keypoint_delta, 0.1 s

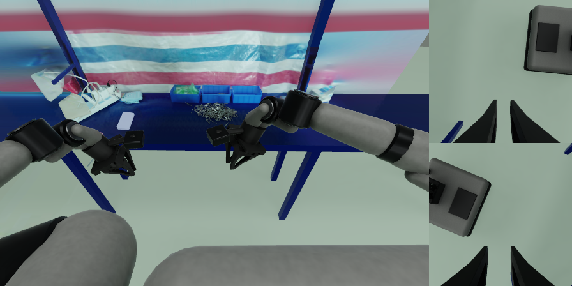R 47 448 364, -38 91 -17, -40 1 92, 22. L -230 472 355, 42 90 5, 10 1 -99, 13. Base. Camera 626, 0 71 70, 100 0 0

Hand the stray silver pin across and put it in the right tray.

R500500500498500504502500496 L500500500500500496500500504 B509501498
